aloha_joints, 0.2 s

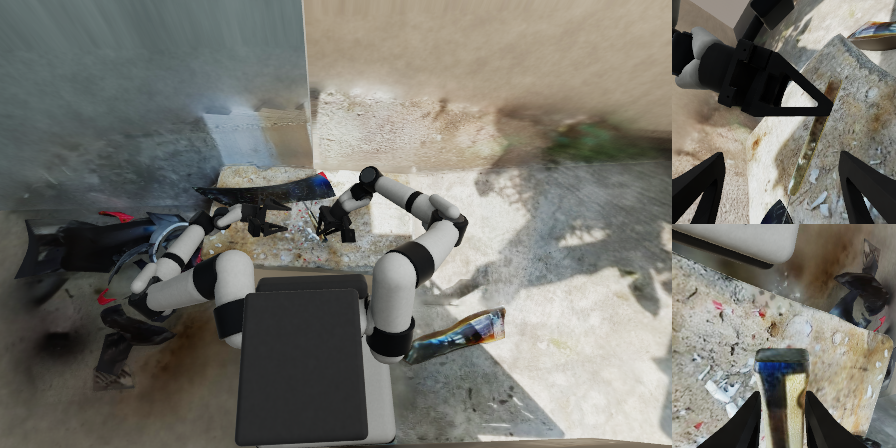R joints -53 36 -65 -87 -54 -67 -21, 338 -10 129, -32 55 -77, -20 76 62, 24. L joints -9 62 -24 -105 7 -62 -49, 354 98 204, -7 -97 -24, -59 23 -77, 65. Camera -180 -23 1201, 46 -3 -89, -4 -100 1
[-0.159, 1.085, -0.425, -1.838, 0.117, -1.089, -0.859, 0.72, -0.920, 0.636, -1.140, -1.516, -0.936, -1.164, -0.364, 0.26]

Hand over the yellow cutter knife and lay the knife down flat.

[-0.123, 1.030, -0.432, -1.798, 0.154, -1.111, -0.833, 0.72, -0.911, 0.657, -1.140, -1.500, -0.847, -1.156, -0.336, 0.00]
